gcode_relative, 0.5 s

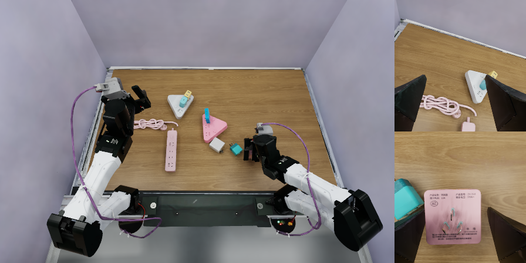R 237 -224 41, 76 4 -65, 6 -100 1, 82. L 348 276 300, 99 11 -9, 13 -95 27, 82. Camera -155 34 940, 48 0 -88, 0 -100 0

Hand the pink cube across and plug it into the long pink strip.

T1 G91 G1 X-0.1 Y0.2 Z-0.6 A0.4 B-0.1 C-0.1 S82.0
